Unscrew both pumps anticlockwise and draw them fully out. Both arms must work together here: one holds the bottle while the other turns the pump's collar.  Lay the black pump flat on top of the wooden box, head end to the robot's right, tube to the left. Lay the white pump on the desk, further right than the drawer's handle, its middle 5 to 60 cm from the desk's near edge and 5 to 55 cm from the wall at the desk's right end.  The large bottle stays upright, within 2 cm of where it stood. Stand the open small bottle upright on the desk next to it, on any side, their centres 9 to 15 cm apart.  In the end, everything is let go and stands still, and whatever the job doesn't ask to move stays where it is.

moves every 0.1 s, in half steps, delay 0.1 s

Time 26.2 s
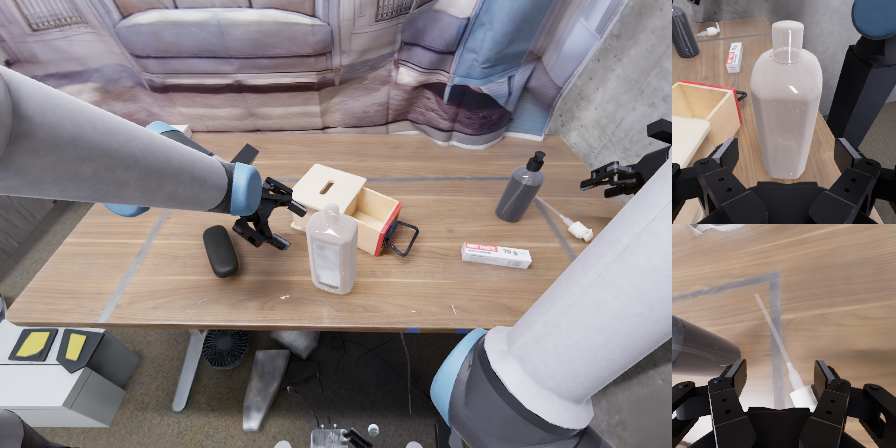C546 R648620392480584550595529490060 L479614356581553476471500404084

R483480526467528518500
R479482525467528518500
R478482523467526518500
R476484522467526518500
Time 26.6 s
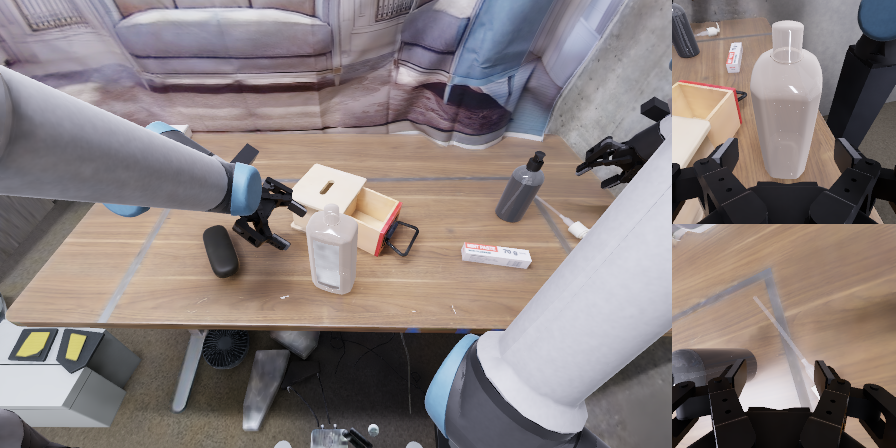C546 R645615396478590536588535467060 L479614356581553476471500404084

R476484520467526518500
R473486518467526518500
R473484516467526518500
R470484515467526518500
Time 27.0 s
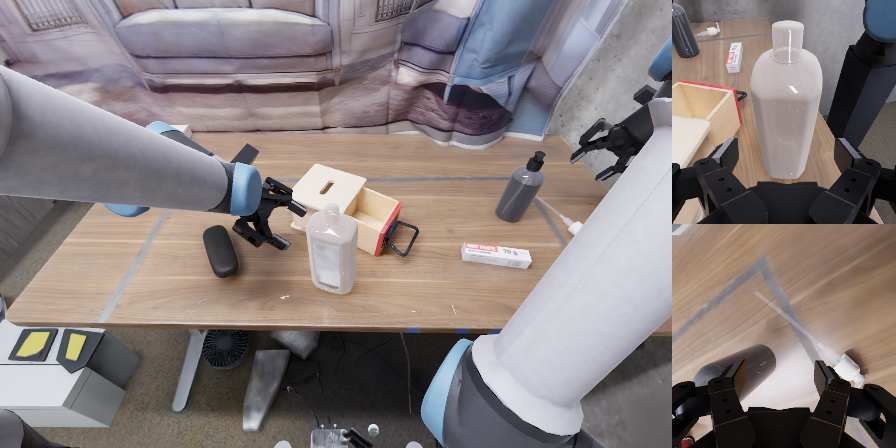C546 R641611400472594522577535446060 L479614356581553476471500404084

R468484513467528518500
R466486512467528518500
R465484510467528518500
R464484506467526518500
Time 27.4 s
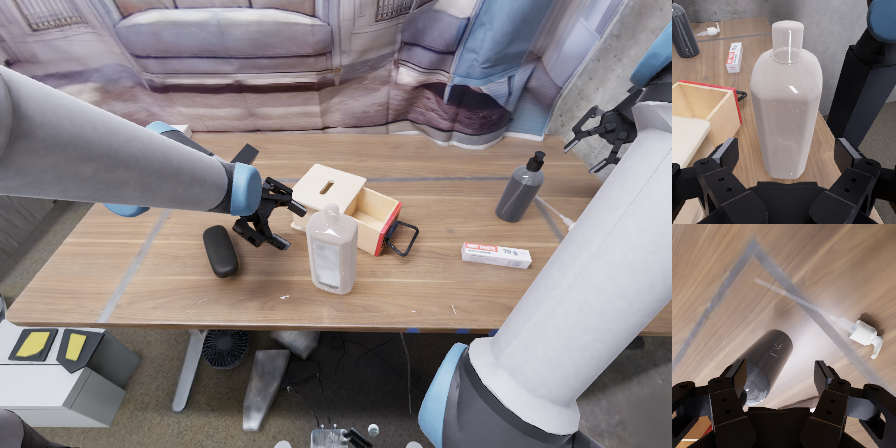C546 R636606402465593509562530427060 L479614356581553476471500404084

R462484506467526518500
R462486506467526518500
R462484506467526518500
R462484506467526519500
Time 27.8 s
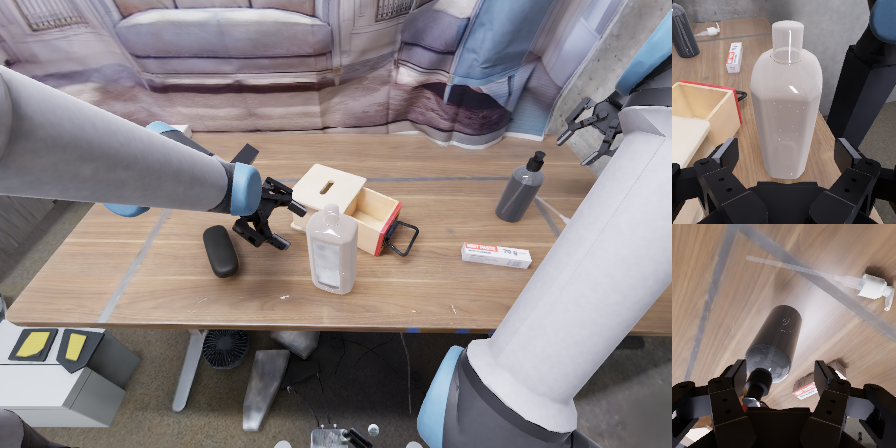C546 R630602402455589497545520413060 L479614356581553476471500404084

R461484507467526519500
R461484507467526519500
R461482507465526518500
R475492506478516511500
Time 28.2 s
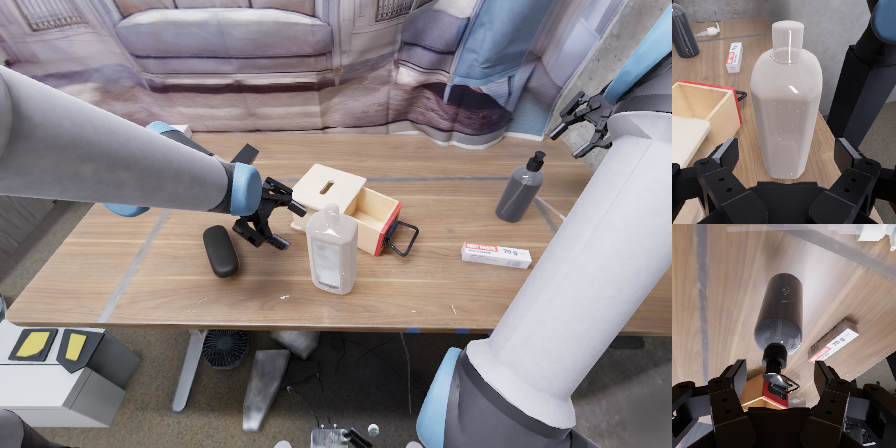C546 R624598403443582488528506404060 L479614356581553476471500404084

R487502505489508505500
R497508503
R497506503
R497506503
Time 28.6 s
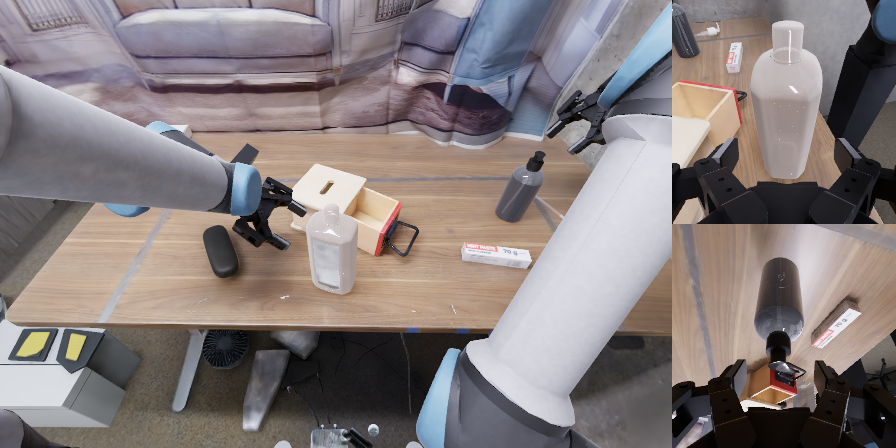C546 R622596403440579486522500403060 L479614356581553476471500404084

R496508501
R496506501
R498504500
hold
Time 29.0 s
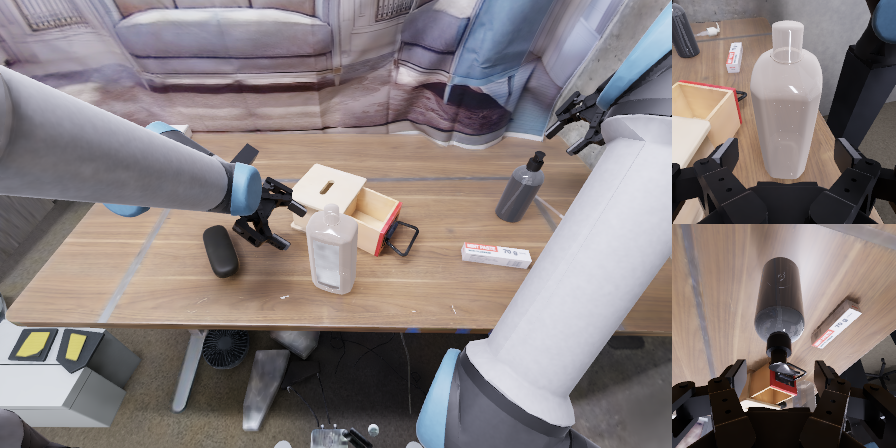C546 R621597404440579486523500403060 L479614356581553476471500404084

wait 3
R496506499500506500500 L491506498502488498500
R493510497500512500500 L483510498502476498500
R491514496500518500500 L476516495502466498500
R493510495502518500500 L474514495500466498500
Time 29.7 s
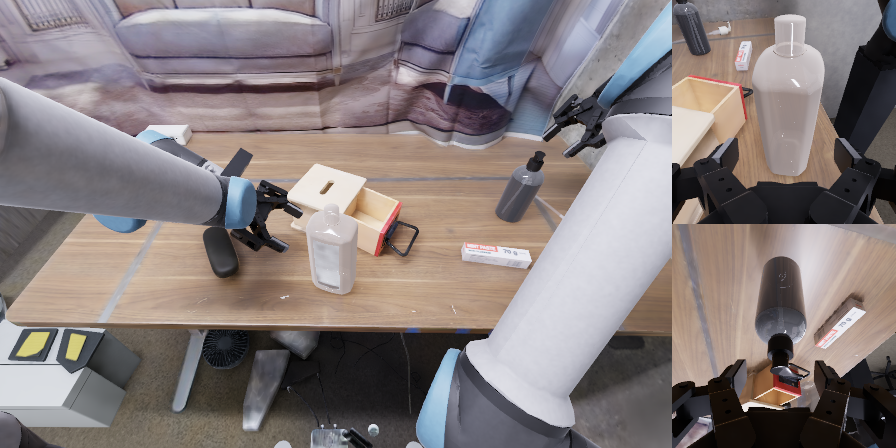C546 R620599404439579488519499402060 L477615356584552484480501402084

R492508493502518500500 L474514493499466496500
R492508493502516500500 L474516493499466496500
R494508493500514500500 L476518493499466496500
R495508495500512500500 L474518493499466496500
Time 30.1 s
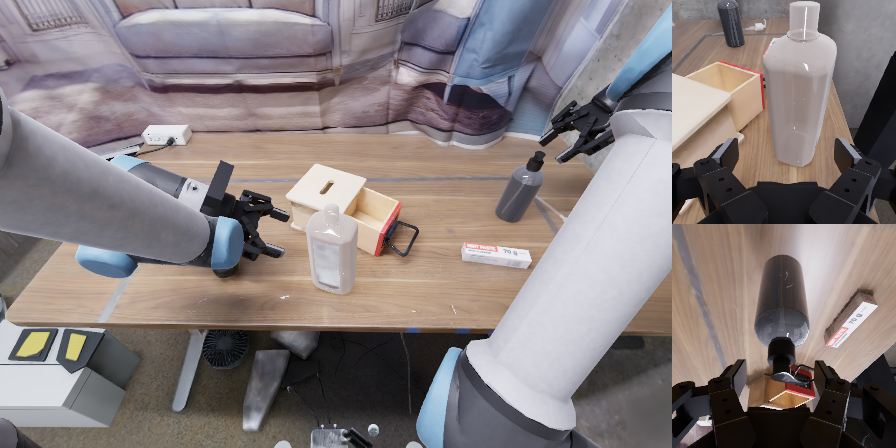C546 R618602403438579495508500400060 L472618356586550502502502400084

R495506497500508500500 L474518493499468496500
R493506497 L474518492499466496500
R493506497 L474520492500466498500
R491508498 L474518493498466498500
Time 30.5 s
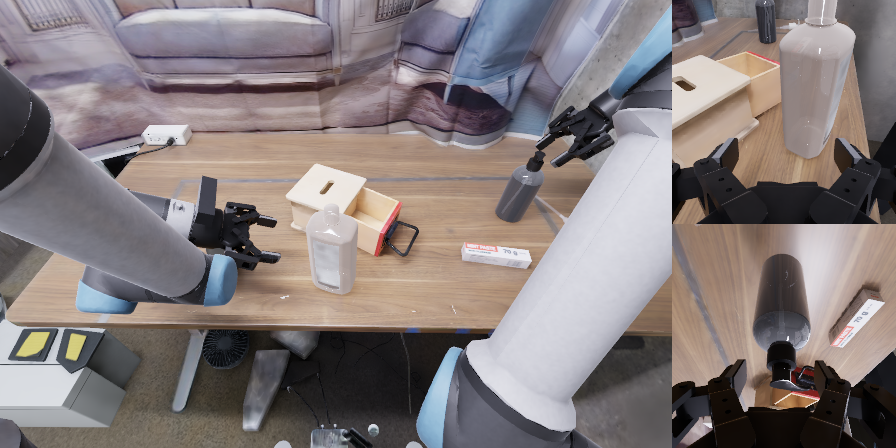C546 R617604403438578497504499400060 L468620355585548521522502403084

R493502497 L483514496498478498500
R491502498 L485512495498480498500
R491500498 L484512493500482498500
R492502500 L482512494500478498500
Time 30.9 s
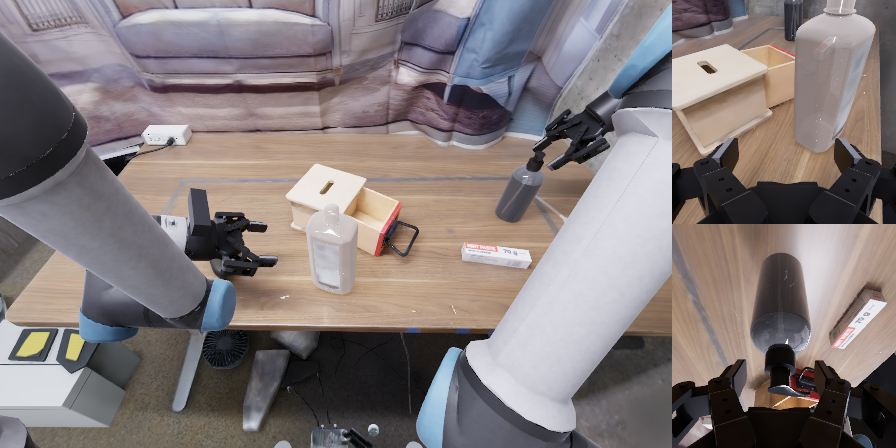C546 R615606402438578497504499400060 L464622355582547534537502407084

R494502499 L485512495500480498500
R494502499 L487512495500480498500
R494502499 L487512495498482498500
R494500499 L489510494498486498500
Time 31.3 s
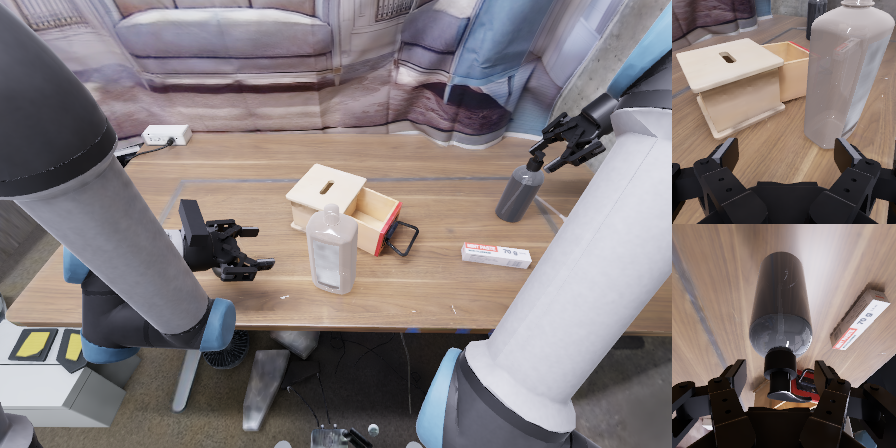C546 R614608402438578497504499400060 L461624354577546544549502413084

R494500499 L489508494498486498500
R494500499 L490508494500488498500
R494498499 L493508495500488498500
R496498499 L493508495500490498500
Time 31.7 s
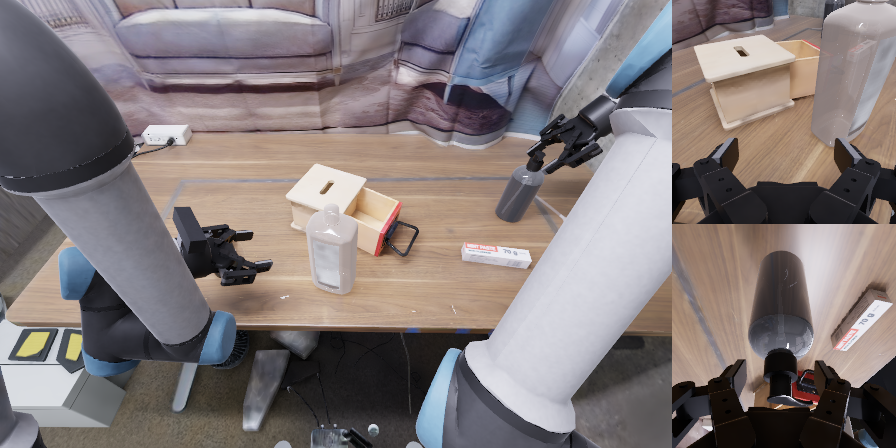C546 R614609402438578497504499400060 L459625354574545551556501417084

R496498499 L495508495498490498500
R496498499 L493506495498490500500
R496496499 L497504495498494500500
R496496499 L495504495500494500500
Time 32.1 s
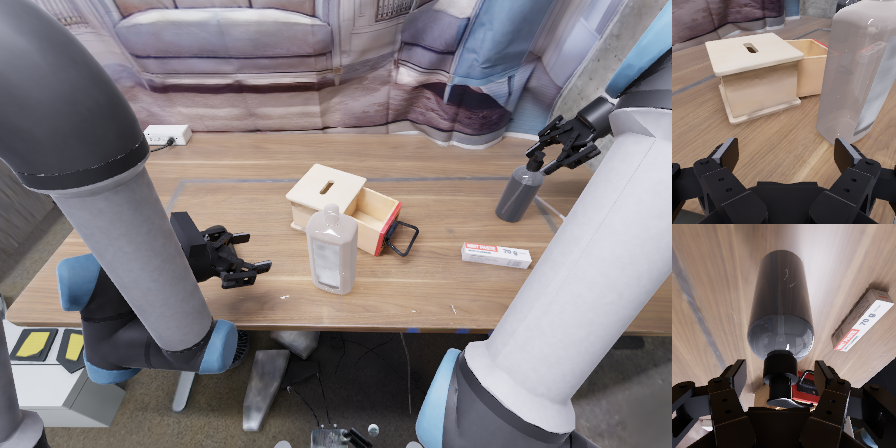C546 R613609402438578497504499400060 L458626354571545555561501421084

R498496498 L497506495500494498500
R496496499 L495506497500494498500
R498496500 L497506497498494500500
R496496501 L497504497498494500500
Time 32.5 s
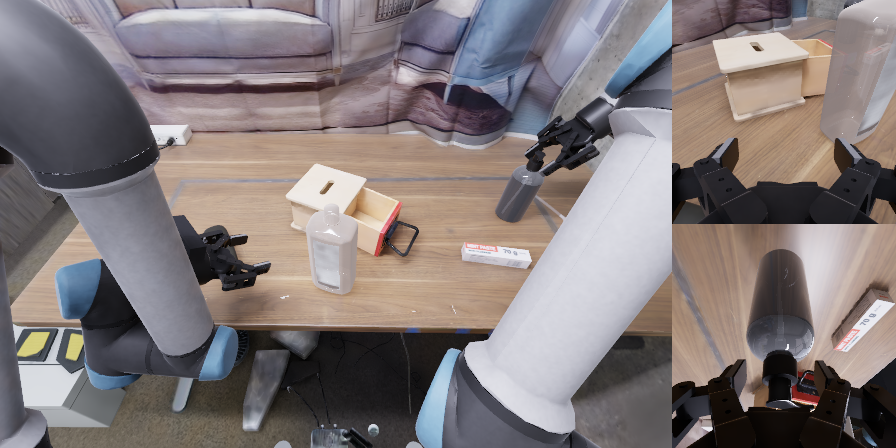C546 R613610402438578497504499400060 L457627354569544558564501423084

R498496498 L497504495498494500500
R498498498 L495504495500494498500
R498498498 L495504495500494498500
L495504497500494498500
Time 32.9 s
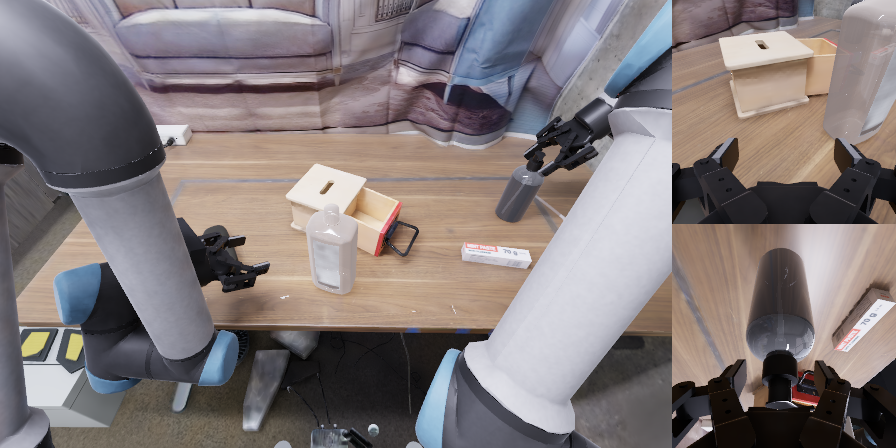C546 R612610402438578497504499400060 L456627354567544560567501426084

R498498498 L497504497498494500500
R498498500 L497506497
R498496500 L499504494
R498494500 L499502496
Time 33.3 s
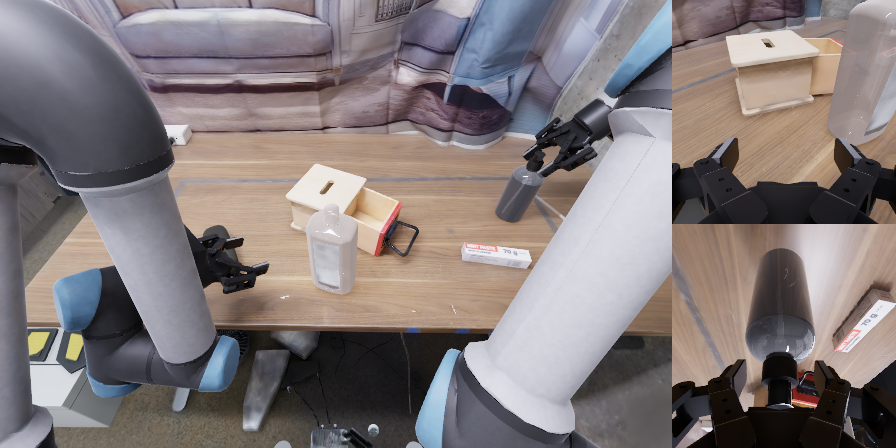C546 R612610402438578497504499400060 L455628354565544562569501428084

R498494500
R498496500
R500496500
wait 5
R500500500500500500460
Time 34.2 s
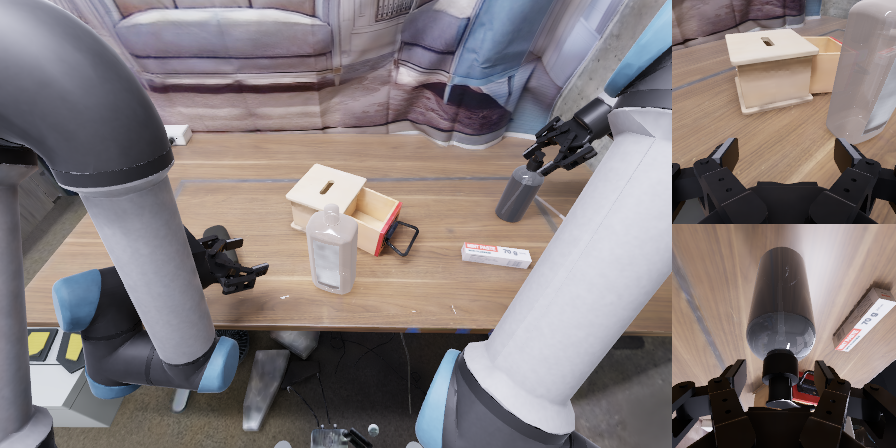C546 R612610402438579497504500400060 L455628353565544562569500428084

R500500500500500500460
R500500500500500500460
R500500500500500500460
R500500500500500500472
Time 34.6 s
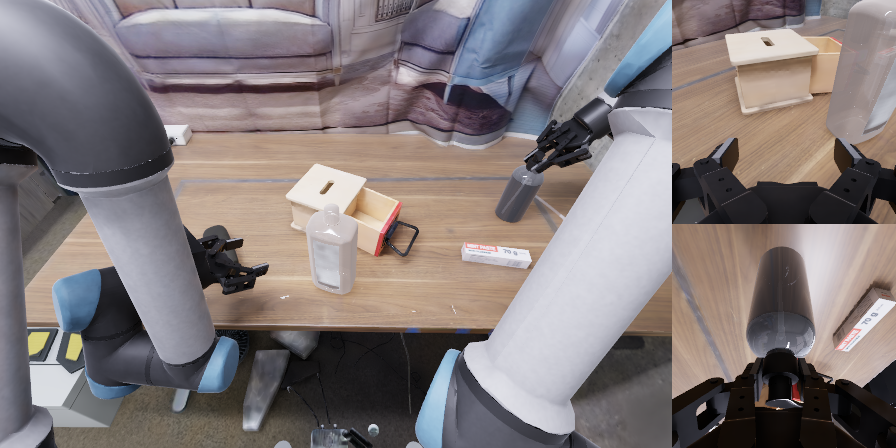C546 R612610402438579497504500400029 L455628353565544562569500428084

R500500500500500500471
R500500500500500500471
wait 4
R495456497
R491412496500496500490
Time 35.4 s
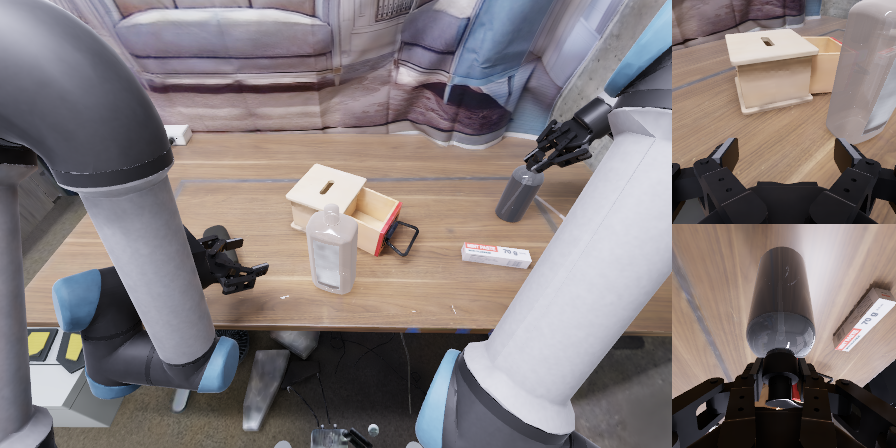C546 R612609402438578497504500400029 L455628353565544562569500428084

R467386491500490500490
R446392485502482500490
R424400480502478500490
R422400478502474498490
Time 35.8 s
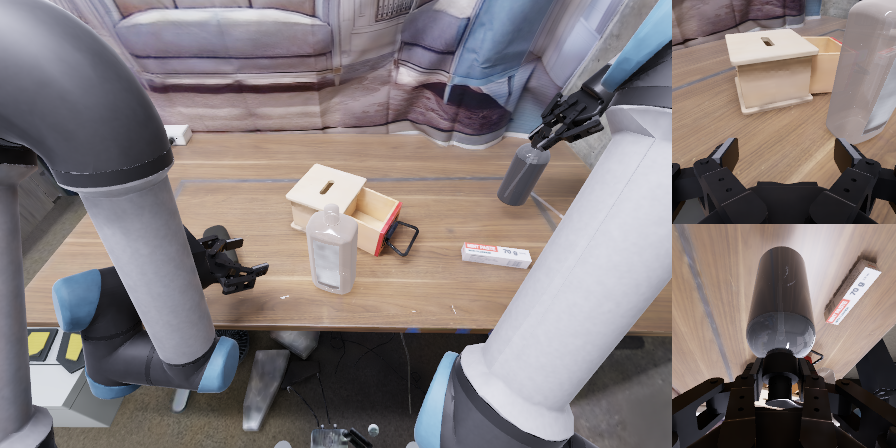C546 R605591400438578493511500401029 L455628353565544562569500428084

R417402477500474498490
R419402477500474498490
R448436485500484500490
R478472495500494500490
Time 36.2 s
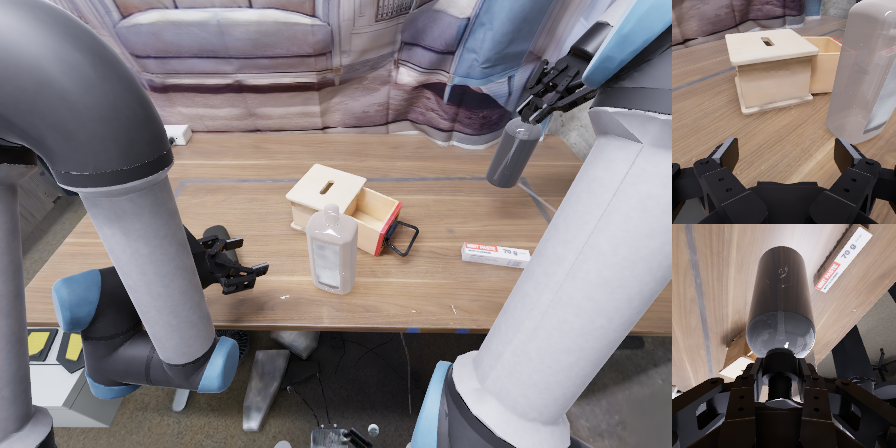C546 R591574396440579484526500403029 L455628353565544562569500428084

hold
hold
hold
R482500504
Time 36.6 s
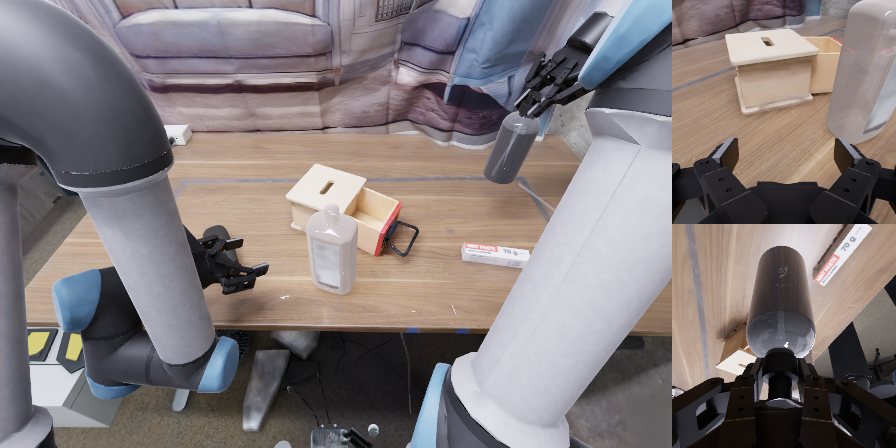C546 R590572396440579483527500404029 L455628353565544562569500428084

R433500511502496498490
R361502518501492496490
R287504518501490496490
R229504505501488496490
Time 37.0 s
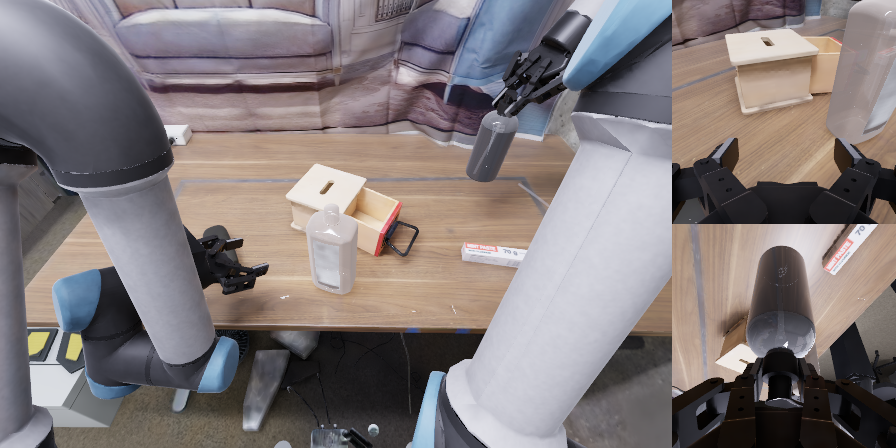C546 R574573398442580482530500405029 L455628353565544562569500428084

R190502478502486498490
R292502474500490498490
R286502451500490500490
R264500423500488502490
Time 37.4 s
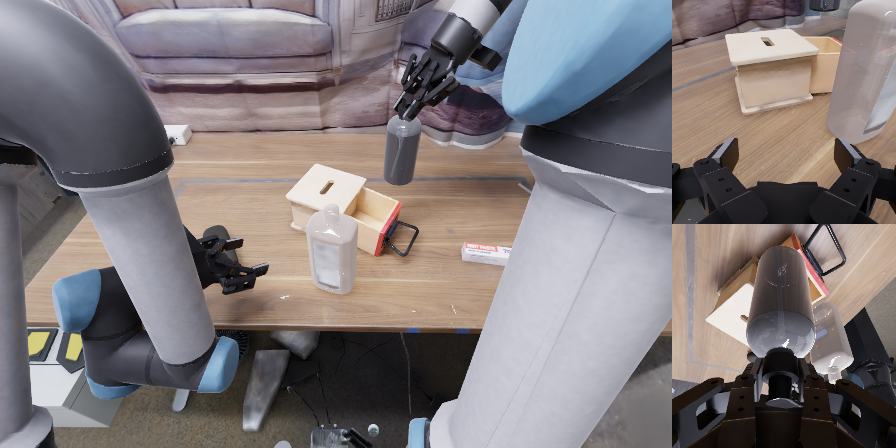C546 R529573395445581478536500407029 L455628353565544562569500428084

R289500428500488502490
R308498411498488502490
R315500393498488502490
R274498357497486505490
